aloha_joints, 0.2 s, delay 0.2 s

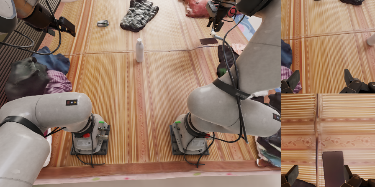R joints -19 37 1 -83 -1 121 -111, 675 -526 164, -1 0 -100, 100 4 -1, 89. L joints 7 -64 3 -164 -2 127 12, 345 335 380, 45 -1 -89, -4 -100 0, 89. Camera -96 -6 712, 41 0 -91, 0 -100 0
[0.123, -1.108, 0.055, -2.869, -0.043, 2.220, 0.206, 1.00, -0.340, 0.654, 0.010, -1.456, -0.016, 2.105, -1.944, 1.00]

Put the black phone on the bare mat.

[0.123, -1.108, 0.055, -2.869, -0.043, 2.220, 0.206, 1.00, -0.408, 0.938, 0.011, -1.091, -0.020, 2.028, -2.080, 1.00]
